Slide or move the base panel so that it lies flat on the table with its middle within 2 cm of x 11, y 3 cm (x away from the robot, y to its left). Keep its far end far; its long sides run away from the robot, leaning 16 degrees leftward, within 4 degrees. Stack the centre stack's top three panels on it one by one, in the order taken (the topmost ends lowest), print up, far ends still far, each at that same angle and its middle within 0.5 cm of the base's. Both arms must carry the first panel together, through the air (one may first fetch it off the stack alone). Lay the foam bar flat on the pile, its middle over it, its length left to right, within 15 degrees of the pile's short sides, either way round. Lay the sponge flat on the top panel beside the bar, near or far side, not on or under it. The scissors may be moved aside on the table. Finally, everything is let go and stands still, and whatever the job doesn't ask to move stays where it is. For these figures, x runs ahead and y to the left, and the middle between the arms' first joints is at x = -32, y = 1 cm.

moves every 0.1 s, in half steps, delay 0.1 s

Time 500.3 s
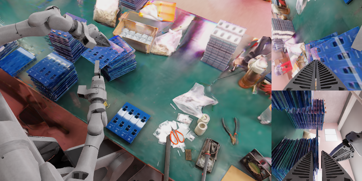C554 R445724456492500600500400500025e435700290 L462713480557575533431566470000e333647421

R498498498498500500485 L528472573
R500502500498500500484 L519474547
R502504498500500500491 L512476519
R502504498500500500492 L506490499
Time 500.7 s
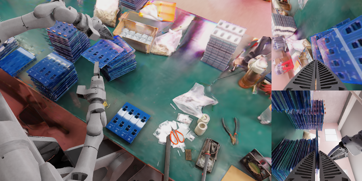C554 R444723456492500600500400500009e434700289 L465710490558574534431567471000e337645425

R502502500500500500492 L503496496
R502484498500500498492 L503498496
R503466496 L503498496e504510499
R514468470 L502502498e504512499
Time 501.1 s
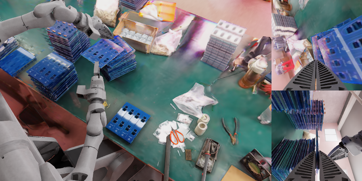C554 R445720456492500600499400500009e435701287 L465710489558574533431567471000e338645425

R526480444500498500492 L502508500
R521496449 L500508500
R519500447498496500492 L500508500
R525502438498494500492 L500508500
